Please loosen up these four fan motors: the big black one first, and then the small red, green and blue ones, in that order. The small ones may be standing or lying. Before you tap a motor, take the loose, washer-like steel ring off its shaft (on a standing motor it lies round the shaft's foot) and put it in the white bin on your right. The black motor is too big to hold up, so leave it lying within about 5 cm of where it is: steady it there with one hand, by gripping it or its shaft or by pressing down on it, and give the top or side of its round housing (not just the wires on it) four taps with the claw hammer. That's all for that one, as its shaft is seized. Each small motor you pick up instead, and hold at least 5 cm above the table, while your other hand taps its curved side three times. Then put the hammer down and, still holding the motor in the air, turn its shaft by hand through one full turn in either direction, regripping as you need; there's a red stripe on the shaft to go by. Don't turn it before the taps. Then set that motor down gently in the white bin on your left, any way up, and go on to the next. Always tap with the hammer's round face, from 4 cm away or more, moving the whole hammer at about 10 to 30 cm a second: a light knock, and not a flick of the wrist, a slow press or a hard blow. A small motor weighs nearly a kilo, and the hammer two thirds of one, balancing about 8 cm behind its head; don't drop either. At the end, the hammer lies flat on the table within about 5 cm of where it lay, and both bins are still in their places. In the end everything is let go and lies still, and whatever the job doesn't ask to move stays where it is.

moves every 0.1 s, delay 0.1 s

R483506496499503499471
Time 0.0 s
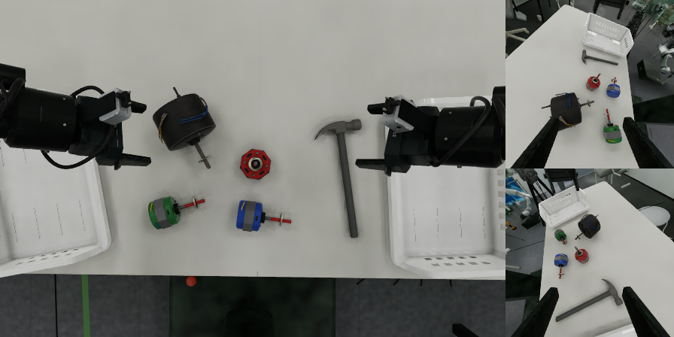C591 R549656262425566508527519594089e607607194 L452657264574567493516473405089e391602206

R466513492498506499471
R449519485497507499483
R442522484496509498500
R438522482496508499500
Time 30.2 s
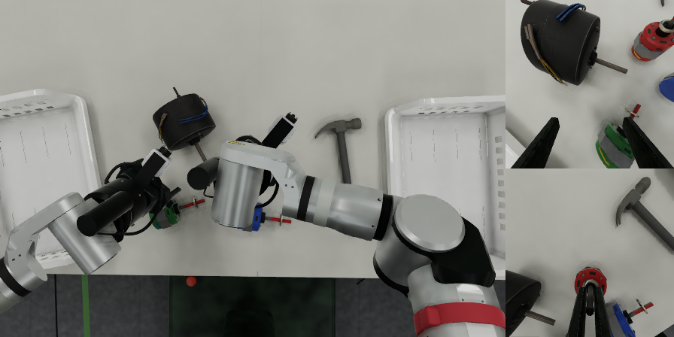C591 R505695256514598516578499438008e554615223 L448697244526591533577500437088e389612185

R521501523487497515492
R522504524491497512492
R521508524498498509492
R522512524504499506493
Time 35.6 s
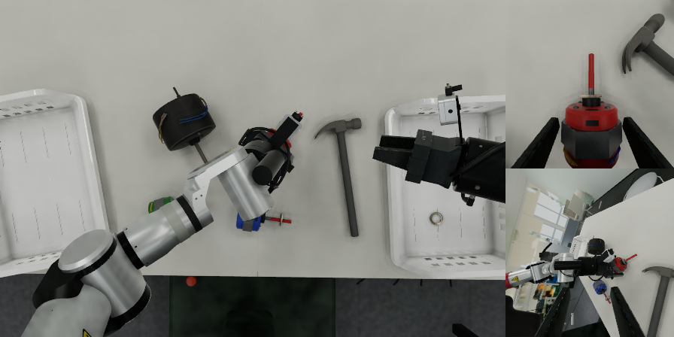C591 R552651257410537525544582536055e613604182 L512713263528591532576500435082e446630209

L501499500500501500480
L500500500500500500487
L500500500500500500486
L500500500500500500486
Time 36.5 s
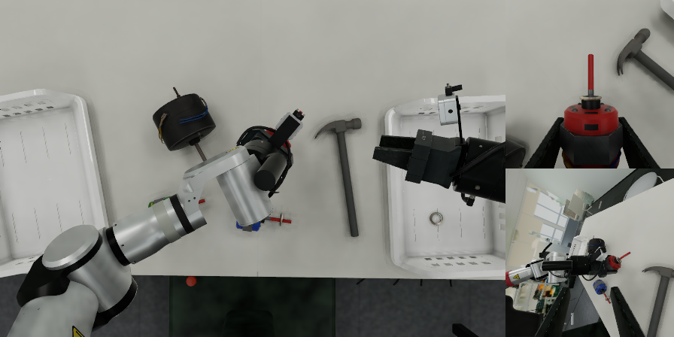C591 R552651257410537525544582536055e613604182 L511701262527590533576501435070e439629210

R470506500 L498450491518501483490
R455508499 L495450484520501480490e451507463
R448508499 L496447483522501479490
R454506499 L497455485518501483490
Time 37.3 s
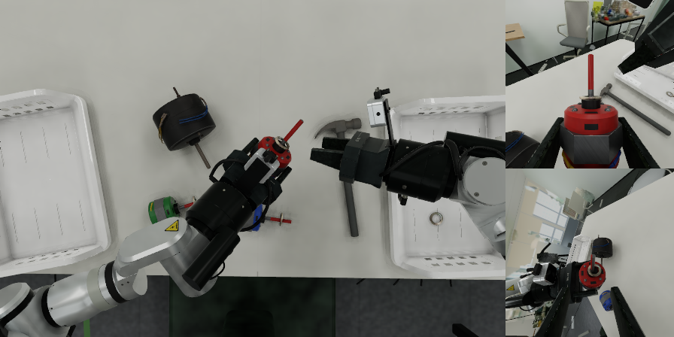C591 R528656257410537525544583535055e608611185 L508671254557553563575498434070e415632188

L504492502
L504492502
L504492502
L503494502
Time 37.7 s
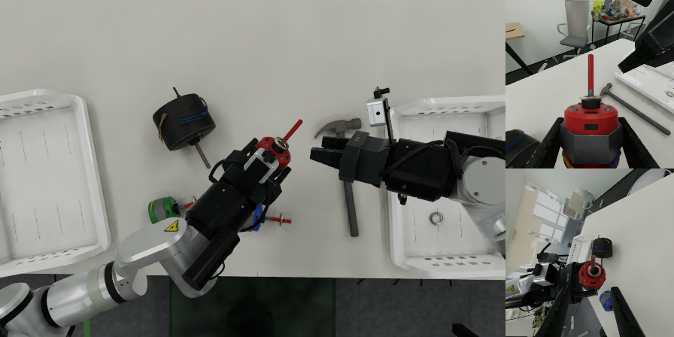C591 R528656257410537525544583535055e608611186 L508671254557553563575498434070e415632188

L502496501
L501498500
hold
hold
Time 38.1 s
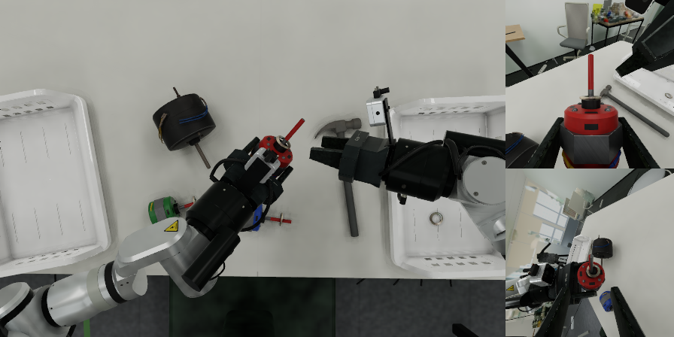C591 R528656257410537525544583535055e608611186 L509669255557552563575498434070e415632188

hold
R489505503501501500500
R477510505502501499500
R471511506
R471510507
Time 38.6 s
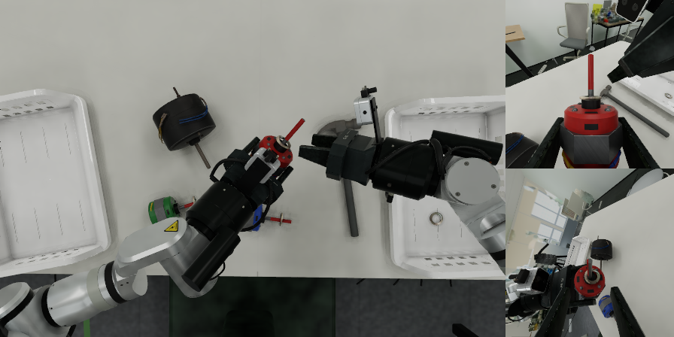C591 R522659259411538526545581536055e605613188 L509669255558552563575498434070e415632188

R475510507
R478508506
R488504504500501500462
R496501502501501500462
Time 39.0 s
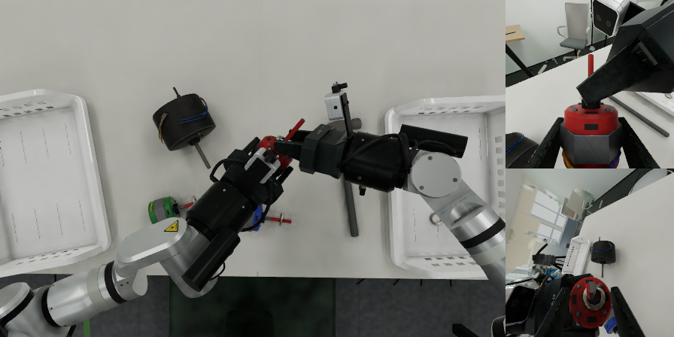C591 R513662261411538526545581536049e600617192 L509669255558552563575497434070e415632188

R500501500500500500476
R501501499500500500488
R501501499500500500488
R501501500500500500488
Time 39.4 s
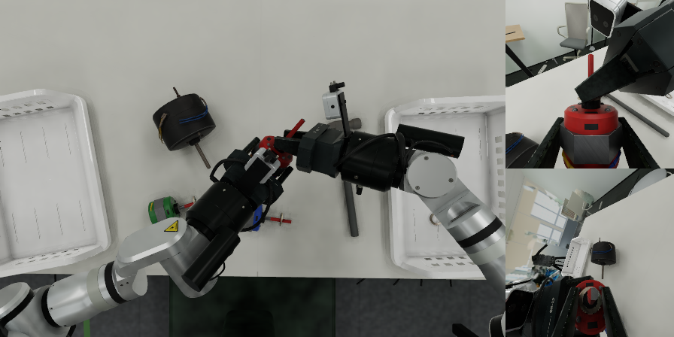C591 R512662262411537527545581537031e599618192 L509669255558552563575497434070e415632188

hold
hold
R509491509
R517482519
R524475529
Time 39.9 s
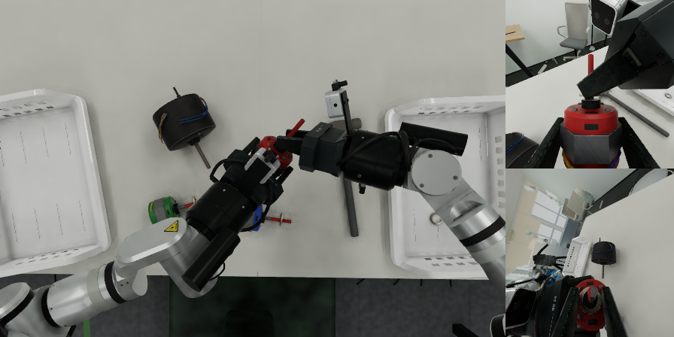C591 R514660263411537526545582536031e600616193 L509669255558552563575497434070e415632188

R525473531
R534482523498500496490
R542491513495500493490
R549507498492501488490
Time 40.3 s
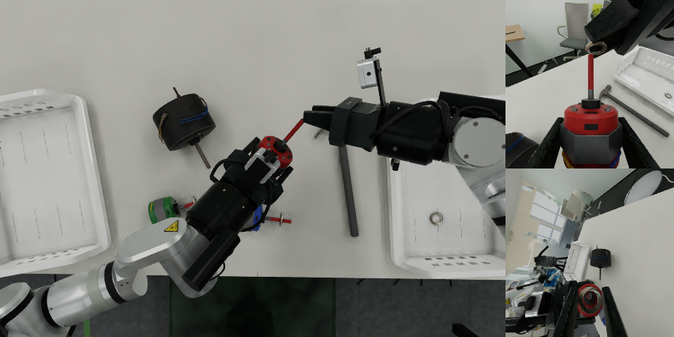C591 R526653272412541525547581534031e603610198 L509669255558552563575497434070e415632188

R551518487490501485490
R551527478489500484490 L495493504491502501490
R550530474488501484490 L491487508483504502490
R550532473488502484490 L487480516482505504490
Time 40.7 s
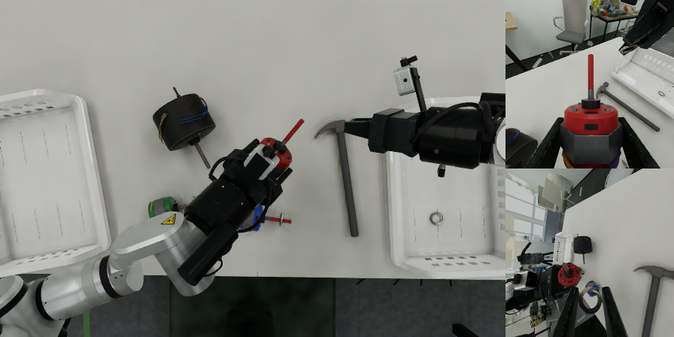C591 R543659267420557519560576524031e610602196 L509669254558557558574492434070e413631191

R550532472489501484490 L486480516480506504490
R550531472489501483490 L484479517480506504490
R550531472488502483490 L482480518480504504490
R550530472489502484490 L482480519478504504490
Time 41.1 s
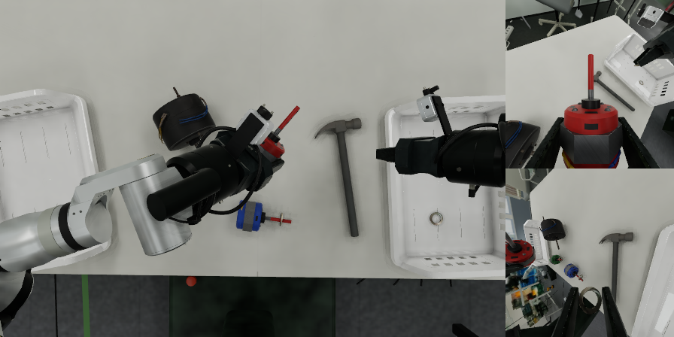C591 R565673254438578507579561508031e614595193 L504661258559575529568472432070e408614214

R550530472489502484490 L483479518476504504490
R549530472489503483490 L482477520475504504490
R548530473490503483490 L483477520474504503490
R545529476491502484490 L486478517476503502490
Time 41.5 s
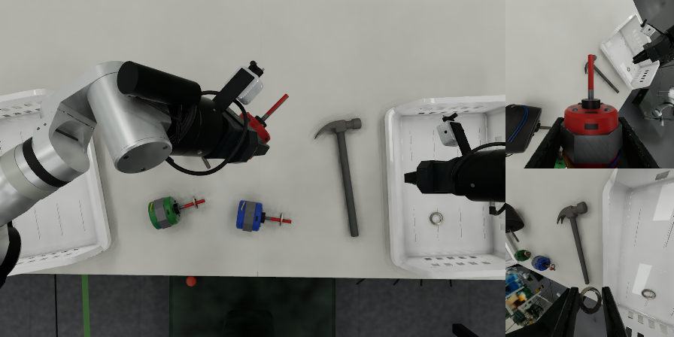C591 R585686241458591495591542497031e615593192 L497653263555583494565453440070e413601227

R542529478491502485490 L489480514479503502490
R533531481493502488490 L494488508488502501490
R528532483494502490490 L499495504496499500490
R518535489496501493490 L499498499
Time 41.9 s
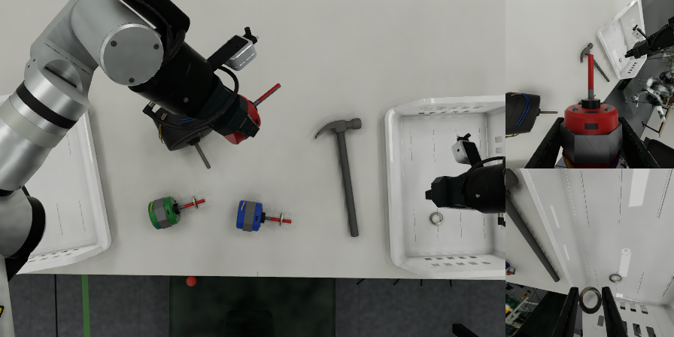C591 R602699231477596484597522490031e613597193 L494647268552582474564443448070e423596234

R509536495498500496490 L498499499
R501532499 L498499499
R498528501 L498499499
R497516503501500501520 L498500500
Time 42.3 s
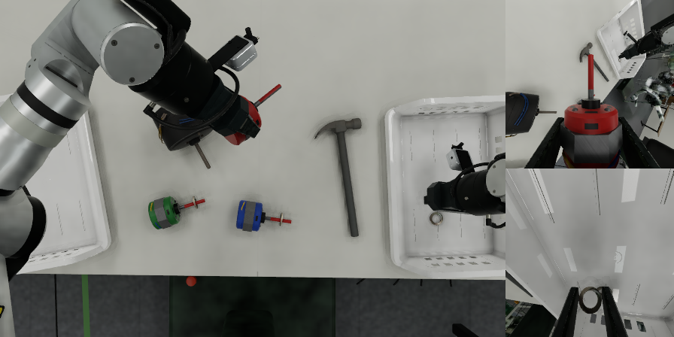C591 R606713228482597481598516489031e607606196 L494647268552581473564443449070e423596234

R497505503501501501520
R500500503500501500514
R500500502
R499500502
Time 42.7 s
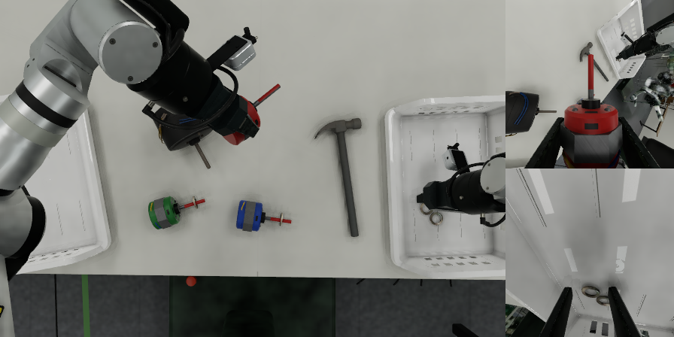C591 R606715228481596481598517488049e605609197 L494647268552581473564442450070e423596234

hold
hold
hold
hold
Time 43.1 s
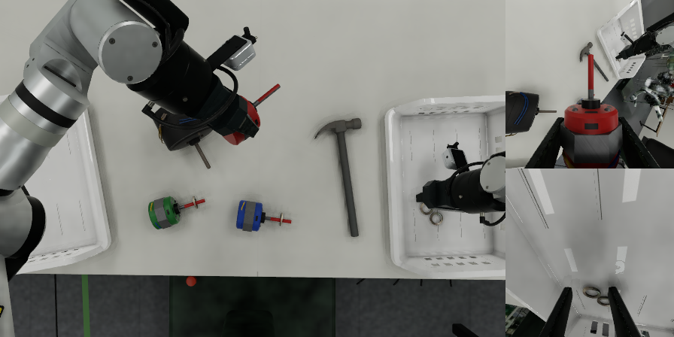C591 R606715229481596481598517488049e605608197 L493647268552581473564442450070e423596234

hold
R500482500
R500465500
R491461506503497498500
R477465511504495496500
R458478518506493496500
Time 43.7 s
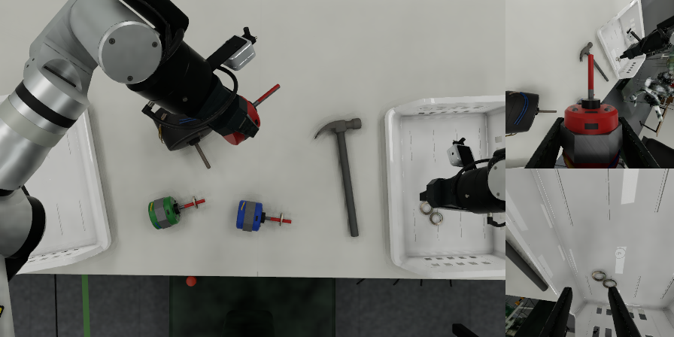C591 R601703231483597483598515490049e611600195 L493647268552581473564442450070e423596234

R449489525507492496500
R440497527507491497500
R436501527507491496500
R434503527507491496500
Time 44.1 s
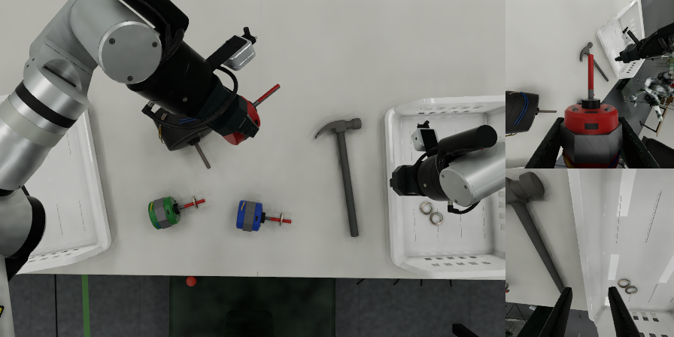C591 R585700240491599489600509499049e610598199 L493647268552581473564442450070e423596234

R434503527507491496500
R444502522506492497500
R454501517504493498500
R477501509502497498500
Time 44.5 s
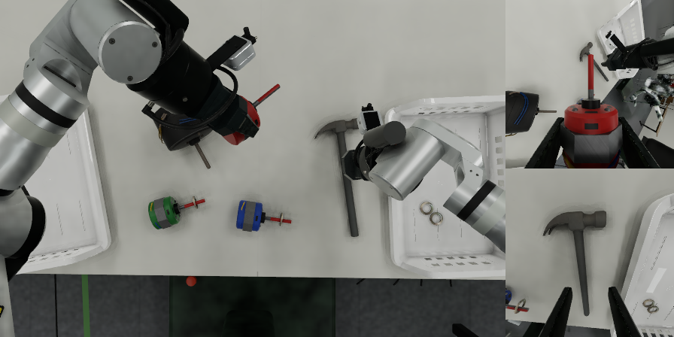C591 R559701251499600499599501512049e598606210 L493647268552581473564442450070e423596234

R491500503e494506500
Re500504497
hold
hold
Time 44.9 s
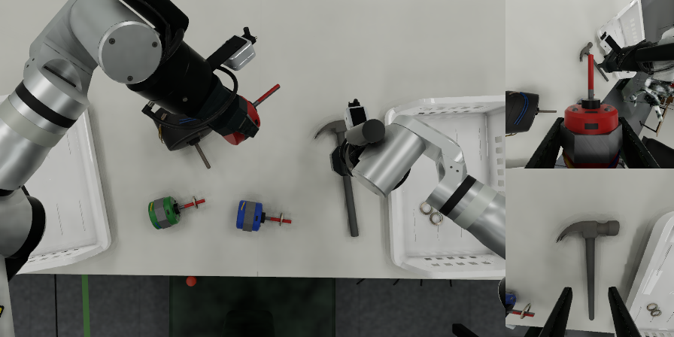C591 R555701253501600500599499513049e594608212 L493647268552581473564442450070e423596234

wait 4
R500513501
R501527502
R500533499
R499532498
